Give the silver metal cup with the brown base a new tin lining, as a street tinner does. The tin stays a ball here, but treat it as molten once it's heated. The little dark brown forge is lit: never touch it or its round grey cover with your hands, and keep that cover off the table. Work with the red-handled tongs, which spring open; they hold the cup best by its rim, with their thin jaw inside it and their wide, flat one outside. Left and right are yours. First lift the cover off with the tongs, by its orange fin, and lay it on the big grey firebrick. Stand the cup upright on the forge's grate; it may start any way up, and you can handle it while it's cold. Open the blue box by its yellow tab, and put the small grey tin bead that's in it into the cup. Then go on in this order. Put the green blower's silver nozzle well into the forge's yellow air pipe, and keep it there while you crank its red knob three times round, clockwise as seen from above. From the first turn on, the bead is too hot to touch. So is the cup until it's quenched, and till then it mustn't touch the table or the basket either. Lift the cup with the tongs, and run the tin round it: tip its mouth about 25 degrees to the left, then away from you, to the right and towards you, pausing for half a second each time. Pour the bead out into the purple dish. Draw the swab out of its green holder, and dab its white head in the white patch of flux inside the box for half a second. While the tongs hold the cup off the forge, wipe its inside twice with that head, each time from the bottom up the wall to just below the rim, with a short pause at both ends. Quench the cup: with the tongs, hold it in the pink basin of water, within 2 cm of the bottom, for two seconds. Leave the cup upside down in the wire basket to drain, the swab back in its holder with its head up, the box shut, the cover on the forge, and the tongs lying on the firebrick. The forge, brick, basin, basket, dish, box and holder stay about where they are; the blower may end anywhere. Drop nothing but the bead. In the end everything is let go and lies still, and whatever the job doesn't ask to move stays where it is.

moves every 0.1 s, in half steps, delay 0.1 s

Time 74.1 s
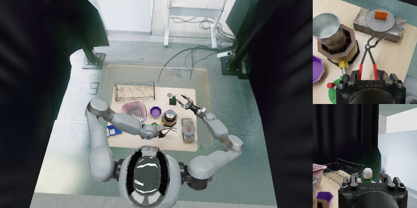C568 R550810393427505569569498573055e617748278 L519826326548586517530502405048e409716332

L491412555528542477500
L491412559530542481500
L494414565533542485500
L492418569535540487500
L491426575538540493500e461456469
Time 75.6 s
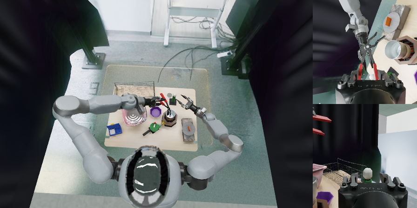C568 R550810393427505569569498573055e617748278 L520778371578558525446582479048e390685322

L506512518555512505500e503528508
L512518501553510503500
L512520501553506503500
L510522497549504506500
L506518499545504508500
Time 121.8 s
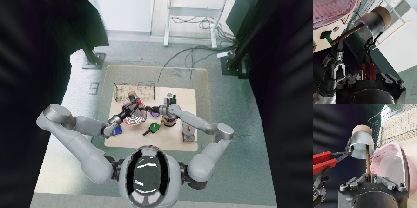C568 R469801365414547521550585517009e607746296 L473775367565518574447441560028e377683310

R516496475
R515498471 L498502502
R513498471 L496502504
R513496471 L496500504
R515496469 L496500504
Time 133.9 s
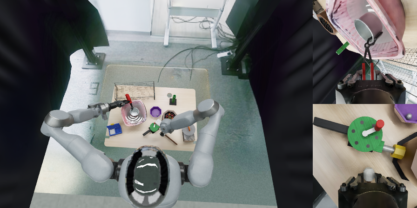C568 R517847324500600503562497578027e585704325 L449806386576547546435560546028e369697301

R507400513506498503490 L502404500
R517396539517500511490e550400472 L504386502
R525400554524500518490e566404454 L506386497e454482410
R536410569532502521490 L510402497500498496490e461500417
R537416573534502525490 L512416501497496492490
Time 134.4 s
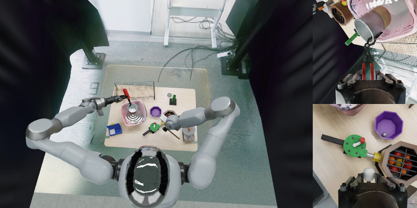C568 R522822339486596525563489577027e600688314 L449781386575546546435561545028e361690288

R538422571535502529490 L524454496483488485490
R537424579537504533490 L530486497472480478490
R539428579537506535490 L539512491465478473490
R539430583539506537490e590536388 L541522492461476471490
R537438583540506539490e575554399 L541528490461476469490
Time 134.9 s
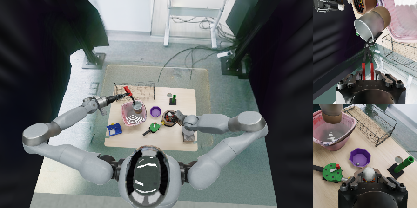C568 R529803358461575553567483572027e620686294 L456779386576543549444581515028e360691286

R538444585538508541490 L541526492461476469490e508518525
R536450587538508541490 L539530491459476469490e508520523
R536452589538510541490 L541524492461476467490
R536458587534512539490e504568500 L543526490461478467490
R530458588533512537490e497578510 L541526492461478467490
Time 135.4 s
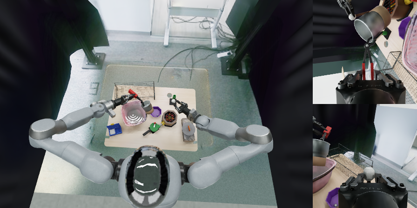C568 R536786380443531576577488562027e629699284 L466785386576539552472592472028e364695293

R528454592525516534490 L541524492463478467490
R520454593517518529490 L541524492463478467490
R513456575514514517490e493548507 L541526492461480465490
R509470553509510509490e501546490 L541524492461480465490e512536523
R513502529503506506490 L538524497463478465490e512540519
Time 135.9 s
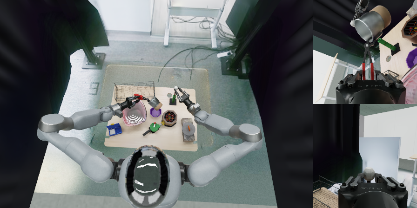C568 R540774400450506586586497551027e627712287 L476792385576535555509578438028e368700302

R507528513 L540524496463478463490
R504524504e499532492 L540524496463480463490
R502510500e504530480 L538524497463482465490
R506502501 L536526499463480465490
R504502500 L538526497465480463490
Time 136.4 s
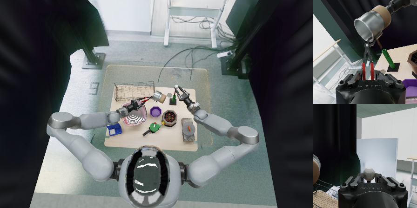C568 R541777401450505586587498550027e627719285 L486799384576529559544543421028e373709308

R504502500 L538526497465482463490e515552509
R504502500e505520484 L536526497463482463490e512556503
Re504524480 L530518501469484467490
R506502499 L528516500475488472490
R504502500 L512510501487492485490
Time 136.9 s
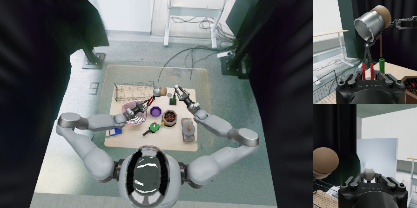C568 R541777401450505586587498550027e627721283 L495805383575524562564501423028e377719310

R504502500 Le497512494
R504502500 L498498504
R504504500
R502504500
R502502500
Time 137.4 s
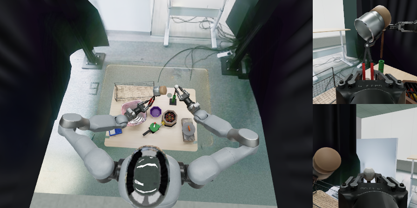C568 R541777401450505586587498550027e627722283 L495805383574524562564499424028e377722310

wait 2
R504512500
R506524497
R504532498
R500534498e493536493
R498532498e493542489
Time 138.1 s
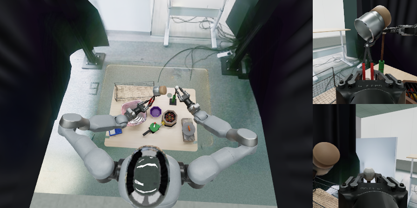C568 R542782401450505586586497550027e626725283 L495805383574524562565499424028e377722310

R502534500
R500552500500496502490
R500568500500490502490
R504552502e485544493
R504552502500494498490e485552485
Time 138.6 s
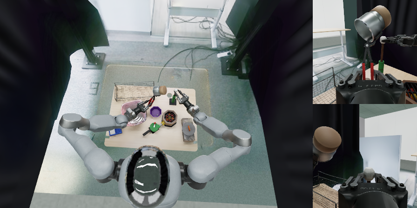C568 R542794401446505584584498554027e623734283 L495805383574524562565499424028e377722310

R504556502500492500490
R506564501500494498490
R504536504
R502530502500498500490e487538485
R502530500500496500490e484544481
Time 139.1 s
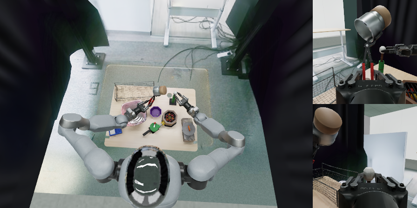C568 R541804401441505580580497560027e618743283 L495805383574524562565499424028e377722310

R506534501498498502490
R504526502
R502520502500498500490
R500512500e491526485
R502510502e490528479
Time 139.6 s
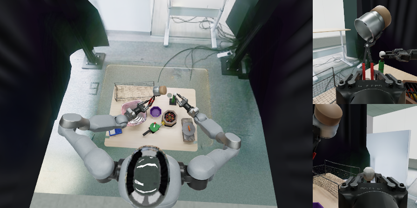C568 R542810401438505579579497562027e615749281 L495805383574524562565499424028e377722310

R502512502
R500518500
R500516500
R500510500e489522485
R500504500500500500525e493520485
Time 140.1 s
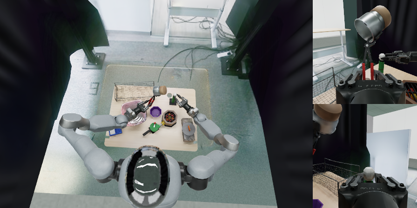C568 R542813401438505579579497562027e613753279 L495805383574524562565499424028e377722310

R502502502500502502525
R500502500500500500519
R498502498500500500505
hold
hold
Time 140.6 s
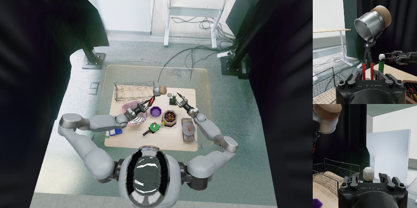C568 R542813400439505579579498561051e614754275 L495805383574524562565499424028e377722310

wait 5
R511490487
R522482472
R533470461500498500500
R528462455498496502500e535482445
R499436466497490510500e526488454
R472418476494484519500
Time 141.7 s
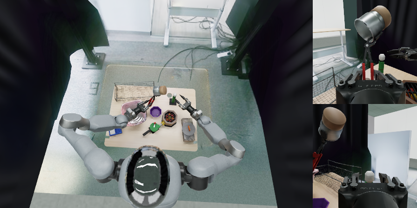C568 R546806391436504577577501564051e619750270 L495805383574524562565499424028e377722310

R457404486492480523515
R455404486488476521515
R460406483488476523525
R468408481490480525518e503498494
R462414481492480527521e496510496
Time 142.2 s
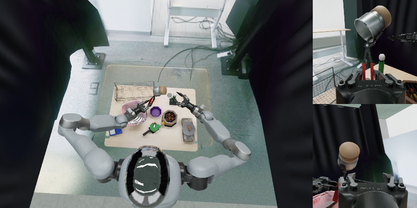C568 R535780386421494560557526578081e622747269 L495805383574524562565499424028e377722310

R457412486494482529513
R459430494498486520512
R470446497499488514506
R486472499499494508500
R496490500
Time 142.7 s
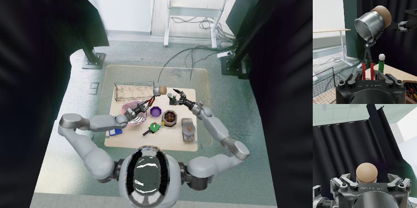C568 R528767385416484553545535582095e621748270 L495805383574524562565499424028e377722310

hold
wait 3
R486502505
R471506511502502500500
R459506512
R461506511
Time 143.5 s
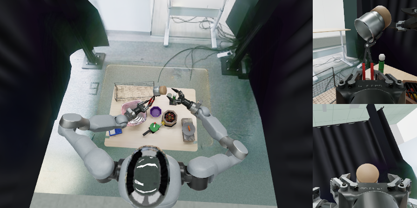C568 R522768386417484553546535582095e619750272 L495805383574524562565499424028e377722310

R477504510
R481504510
R481504510
R481502508
R488502505
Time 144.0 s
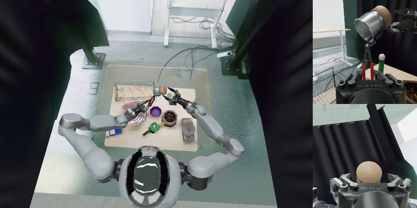C568 R518768388417484553545535582095e616752274 L495805383574524562565499424028e377722310

R489504507
R487504507
R485502507
R487502507
R490502505
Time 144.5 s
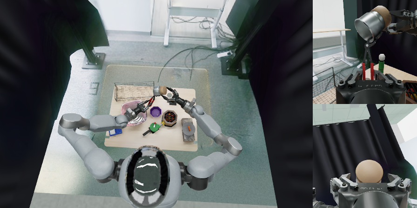C568 R515769390417484553546535582095e615753276 L495805383574524562565499424028e377722310

R496502502500500500460
R500500502500500498460
R500500502500500498466
R500500500500500500483e498506496
R500500500500500500483e497508494
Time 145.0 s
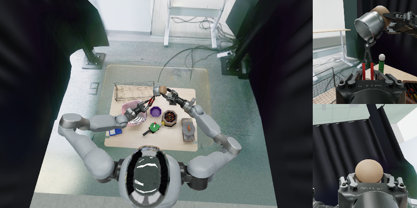C568 R514769390417484553546535582068e614754276 L495805383574523562565499424028e377722310

R500500500500500500483
hold
hold
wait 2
L500500500500500500520
L500500500500500500520
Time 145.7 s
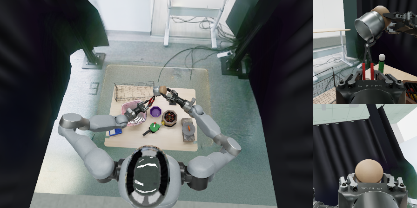C568 R514769390417484553546535582068e614755276 L495805383574524562564499424030e377722310

L500500500500500500516
hold
hold
hold
hold
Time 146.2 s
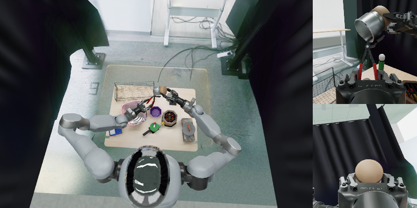C568 R514769390417484553546535582068e615754275 L495805383575523562564499423048e377722309

R512490497 L488506503
R524482494 L476510506
R532476493 L466516507
R529476491 L468518507e484512477
R518486494 L480512504e488512481
R506496497 L492504503
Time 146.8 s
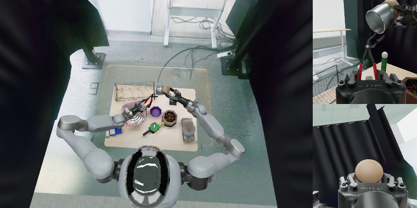C568 R520765389417484553546535582068e617752273 L489808385574524563565499424048e375723307

hold
hold
hold
L506502479495500507500
L511506461489498513500
L514496436484496520500
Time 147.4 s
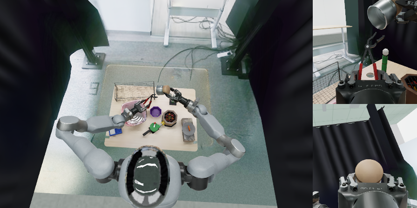C568 R520765389417484553546535582068e618751273 L489810380571533563566500425048e373721305

L517494420478496524500
R487514509497504492490 L522488410476498522500e480482480
R476530520494506482490 L522486406478498522500e486492483
R458542528492506473490 L520490404478498524500
R447548539491508469490 L523492400476502524500
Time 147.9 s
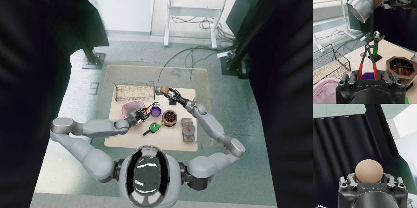C568 R515774394419501559556532577068e616751277 L490811357556562555569501428048e372718304

R439548537491508469490 L529494399478506522500
R441552539489508467490 L531504397480510522500e524520526
R441550539489506465490 L537520398482518520500e533532529
R441548541489506465490 L542534402483522518500
R439548541489504467490e449514557 L545554420489522515500
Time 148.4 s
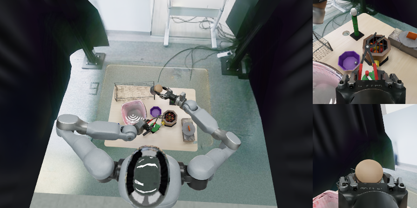C568 R502789404428531562569521569068e610751287 L498815334548579538561501420048e379722311

R439550541489504467490e439516562 L552566431493522511500
R444550547489506467490 L552580451493514511500
R444550545489506467490 L555584467493504513500
R446554545487504465490 L558584479489490515500
R446556545487504465490 L561580485487482517500
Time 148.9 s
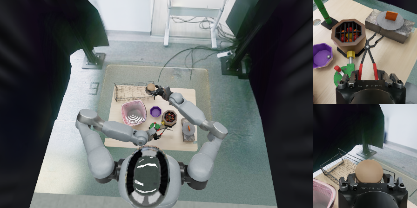C568 R487805413445560559576506564068e593751304 L513834321542587527554500416048e400736322

R452564546489504469490 L555568491487476517500
R455580540487502471490e398470569 L549562492485472515500
R478598526492502481490e425482543 L534558501489476511500
R500600518501502492490 L521558510493482507500e550530494
R512594505 L505552510494488505500e526520494
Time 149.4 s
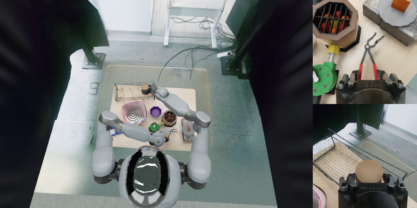C568 R478826422459572556578496563068e573749316 L524849318527593523570498428048e421750323

R508574499 L499544506
R498540504 L496526502
R500530504 L496510500
R500516502e491492507 L496504500
R500506502e497490508 L496504500
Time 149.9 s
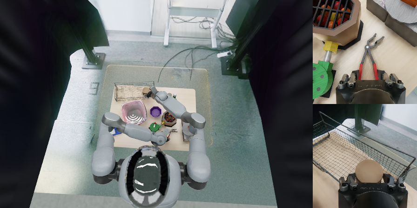C568 R478837421459573555578497562068e568752316 L525854319526594523571498430048e424753323

R502502502500500498516 L496504500500500502525
R502502502500500498516 L496504500500500502525
R502502502500500498513 L498502498500500500516
hold
hold
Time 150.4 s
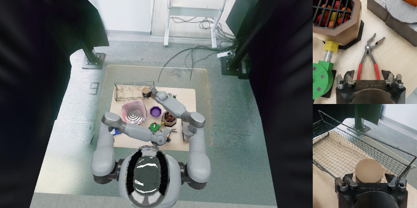C568 R479838421460573555578496562082e569751316 L524855320526594523571498430071e424752323

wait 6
R504478496 L500480500
R507458489 L500460500
R511428483 L482440504500494500500
R514414477500500504500 L462432503500490500500
R516432452493510509500 L430446502500482498500
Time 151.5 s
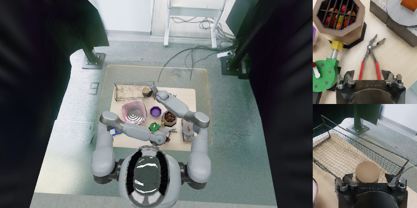C568 R482826418461574555579496562082e576750314 L519845319523594524574498433071e417749322

R520458430483520512500e564496474 L410460502500474496500
R517482398475526516500e563510460 L394472499498472500492
R522486390475530516500 L399472497496474498492
R518488380471532517500 L398472501496474498488e401480446
R516486380471532517500 L398474503496472500492e402476440
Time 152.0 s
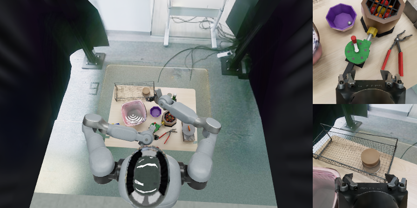C568 R490821395466581548592517536082e591752305 L492838320518595527589497454062e395742315

R512482385471534515496e539512458 L398474505496472500488
R514486384469536511500e533504469 L399474511496474500491
R518486386470534505495 L397474517496474502485
R518492384468534503500 L398472525498472502489
R524504385468536501500 L398474529498472502484
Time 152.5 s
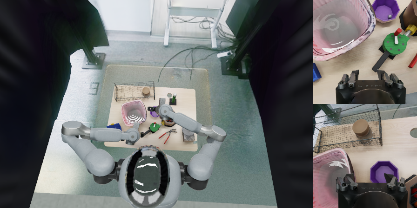C568 R497819364476592532596527492077e597758294 L461832323508596527598497481041e372730297

R530510389468536497500 L396476529498472504489
R541524392469536495500 L396476527500472504485e447454426
R546530404471536492500 L396478523500472502490e451454418
R556542405473534490500e528490481 L395480513498472500487
R559546413477534492500e537480483 L393480513500472498491
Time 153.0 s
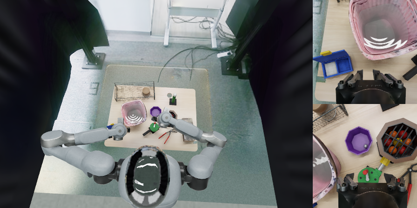C568 R510828338490599512588514455077e600762286 L433826328500596526600499507021e359716279

R569550418479534488495 L395482511502472498489
R569550416479534488495 L397482513502472500492
R556558427481528490500 L421484513502480500493
R547566440485522491500e523486486 L441486513502486502500
R529562465492512495500e516480505 L472494506500492500500
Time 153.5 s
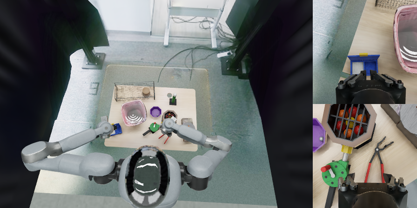C568 R523841321499600498575499433073e605761281 L413823329495596526597498524009e354705266

R521554490 L493496507
R508530499 L499498506
R504512496 L499498506
L498498504
L498498504
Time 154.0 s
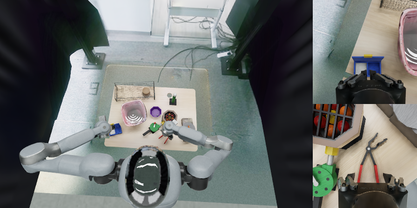C568 R525848320501600497574497433073e607759281 L412823330495596526597498525008e354704264

L498498504
L498498504
L498498504
L500498504
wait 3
L496502520
L491506539
L482510564
L479516576
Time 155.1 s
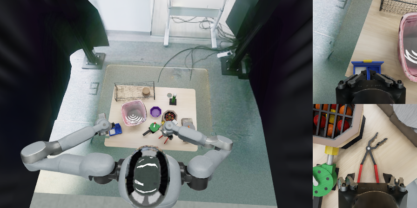C568 R525848320501600497574497433073e607759281 L411824336496596526597498525008e354707267

L481530560
L487546535
L494542501
L496530480
L506512459
